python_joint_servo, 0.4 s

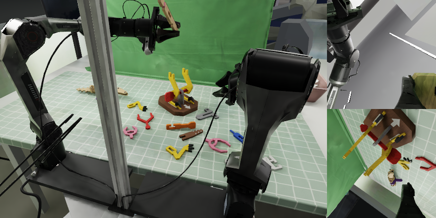R joints -15 70 -43 61 59 38, 282 -200 204, 48 65 -58, -81 9 -57, 37. L joints -25 87 -74 -95 57 -35, 293 -39 386, 17 -99 -2, 68 10 73, 24. Camera -390 -207 531, 81 25 -54, 29 -96 0
right.servo_j([-0.270, 1.216, -0.756, 1.056, 1.026, 0.664])
right.gripper.move(0.037)
left.servo_j([-0.429, 1.518, -1.290, -1.661, 0.998, -0.604])
left.gripper.move(0.024)

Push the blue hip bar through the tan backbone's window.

right.servo_j([-0.360, 1.291, -0.735, 0.972, 0.975, 0.781])
right.gripper.move(0.036)
left.gripper.move(0.000)
